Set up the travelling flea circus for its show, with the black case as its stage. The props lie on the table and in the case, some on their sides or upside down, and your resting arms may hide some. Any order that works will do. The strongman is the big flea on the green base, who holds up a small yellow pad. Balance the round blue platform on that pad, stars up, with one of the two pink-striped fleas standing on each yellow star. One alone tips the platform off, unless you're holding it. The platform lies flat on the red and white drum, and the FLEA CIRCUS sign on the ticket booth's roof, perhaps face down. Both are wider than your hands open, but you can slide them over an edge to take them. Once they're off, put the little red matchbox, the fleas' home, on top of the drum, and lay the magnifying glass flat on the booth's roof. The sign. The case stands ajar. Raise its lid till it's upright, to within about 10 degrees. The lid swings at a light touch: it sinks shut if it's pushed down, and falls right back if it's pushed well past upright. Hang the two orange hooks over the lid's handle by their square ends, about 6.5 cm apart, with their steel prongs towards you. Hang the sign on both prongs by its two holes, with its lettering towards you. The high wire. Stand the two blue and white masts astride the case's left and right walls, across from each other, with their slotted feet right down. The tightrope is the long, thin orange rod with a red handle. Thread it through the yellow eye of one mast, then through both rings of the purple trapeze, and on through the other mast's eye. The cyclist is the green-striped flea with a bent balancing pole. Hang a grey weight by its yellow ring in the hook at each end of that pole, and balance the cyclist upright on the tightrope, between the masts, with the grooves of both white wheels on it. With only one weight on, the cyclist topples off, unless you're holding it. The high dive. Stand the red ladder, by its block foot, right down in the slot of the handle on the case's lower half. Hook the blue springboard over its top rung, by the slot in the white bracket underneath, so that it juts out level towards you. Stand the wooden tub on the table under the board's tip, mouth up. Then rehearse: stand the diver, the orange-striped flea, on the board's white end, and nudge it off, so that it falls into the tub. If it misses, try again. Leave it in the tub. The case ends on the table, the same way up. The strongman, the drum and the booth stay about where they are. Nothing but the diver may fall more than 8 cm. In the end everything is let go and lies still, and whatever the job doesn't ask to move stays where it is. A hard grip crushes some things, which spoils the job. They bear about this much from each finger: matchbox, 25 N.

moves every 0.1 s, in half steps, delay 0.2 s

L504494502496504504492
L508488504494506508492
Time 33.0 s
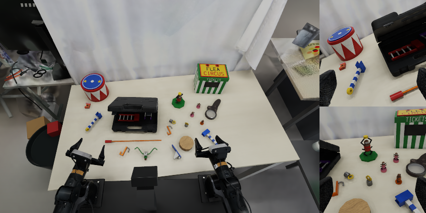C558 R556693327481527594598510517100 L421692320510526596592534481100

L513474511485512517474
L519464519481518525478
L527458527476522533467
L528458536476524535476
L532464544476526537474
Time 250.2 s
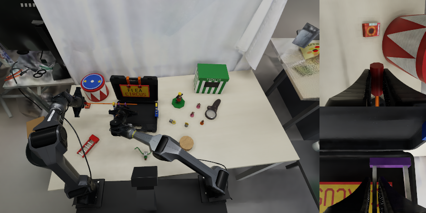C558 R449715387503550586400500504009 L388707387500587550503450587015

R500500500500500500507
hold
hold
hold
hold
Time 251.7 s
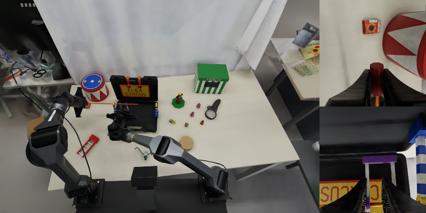C558 R447714377500555584400494504018 L391708387501587549502451587015

R460526464470504544500 L546496498
R458522462470504544500 L546496498
R458514460469506546500 L546496498
R458510462469508546500 L546496498
R458506464469510546500 L546498496
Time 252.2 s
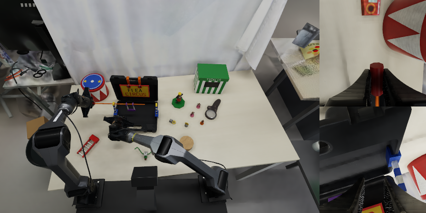C558 R440721369485569571405469511023 L401708387501587549503451587015

R460502464470512544500 L546498496500500498490
R462498466468512544500 L540498498
R462494466468514544500 L532498498
R462488468468514544500 L520498497
R462484468470516544500 L510498497
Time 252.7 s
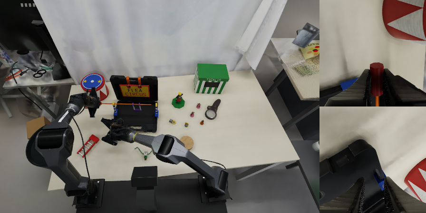C558 R432723360469576557419448526023 L410708387502587549503451587015

R462480470470516544500 L504498498
R461476472468518544500
R463472474468518544500
R465470476468518544500
R465466478468520542500
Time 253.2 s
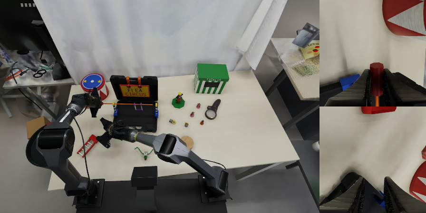C558 R425723353454577545439436547023 L411708387501587549503451587015

R467462482468520542500
R469458484468522542500
R471456486468522542500
R472454491468524542500
R472452493468524542500
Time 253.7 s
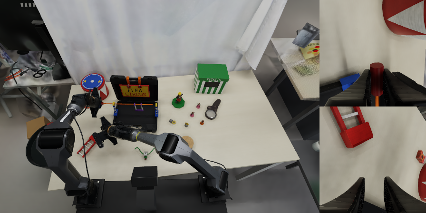C558 R420719348441572536463436568023 L412708387502587549503451587015

R474450497470524542500
R478448499470524542500
R480446503470524542500
R482444505468526540500
R488456507478518531500
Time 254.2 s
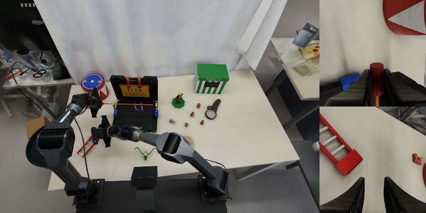C558 R415713345429563531490447584023 L412708386502587549503451587015

R491456510481518527500
R493460512483516527500
R493460512481518527500
R495464512487512521500
R495466514489512519500
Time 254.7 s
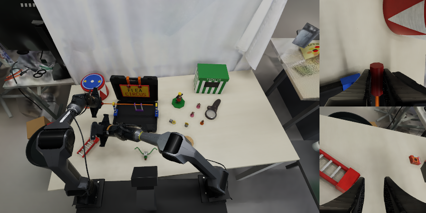C558 R413707345423555531509461592023 L412708386502587549503451587015

R497466514489512519500
R497462514489514521500
R497462514487516521500
R497464514489512517500
R499472512495508512500
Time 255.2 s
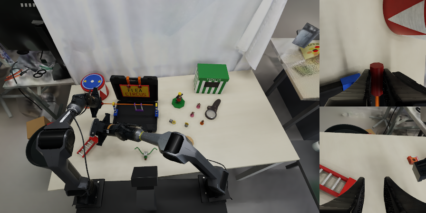C558 R412704346420550533520471594023 L412708386502587549503451587015

R499478510500504508500
R499478510502502508500
R499478510504502506500
R499480510504502506500
R500482508
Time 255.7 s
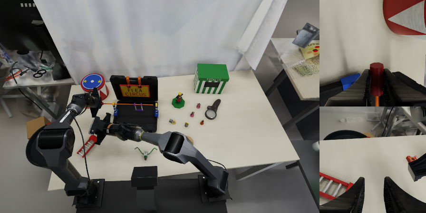C558 R412703346419549534525476594023 L412708386502587549503451587015

R500488506
R500496502
hold
hold
hold
